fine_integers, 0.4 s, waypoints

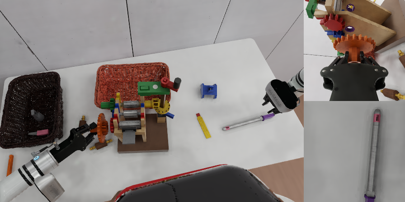R 341 -460 89, 5 -1 -100, 98 19 5, 28. L 364 176 156, 53 -82 -22, -32 5 -95, 25. Camera 112 38 792, 44 -10 -89, -21 -98 0
34111,-45954,8946,19769,23865,405,2819,36393,17642,15606,-9179,21163,-18158,2496

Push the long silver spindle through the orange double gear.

32540,-49060,5866,21349,22635,-427,2746,36380,17647,15584,-9183,21167,-18153,0
